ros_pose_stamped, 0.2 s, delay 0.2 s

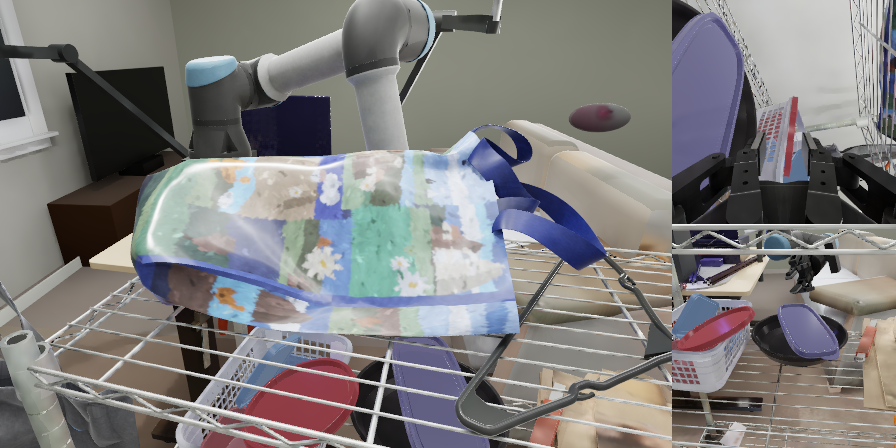R 511 -340 148, -42 -88 -23, -34 -8 94, 33. Camera 486 -923 559, -19 90 -39, 98 20 0
pose: {position: {x: 0.5109, y: -0.3396, z: 0.1476}, orientation: {x: 0.733, y: -0.277, z: -0.054, w: 0.619}}
gripper: {position: 0.0328}

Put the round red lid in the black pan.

pose: {position: {x: 0.4502, y: -0.3907, z: 0.1343}, orientation: {x: 0.720, y: -0.315, z: -0.051, w: 0.616}}
gripper: {position: 0.0330}
